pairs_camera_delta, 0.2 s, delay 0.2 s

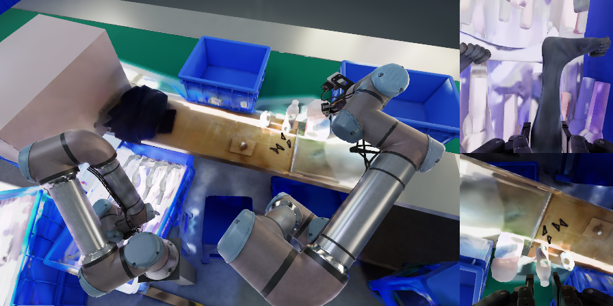R 359 -144 855, -3 7 100, -100 6 -3, 24. L -486 403 1273, 20 56 80, 95 7 -29, 37. Camera 1066, -1 -53 -85

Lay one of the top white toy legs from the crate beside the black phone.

R: grip=+1 | L: position x=+0 y=-18 z=-29 grip=-17
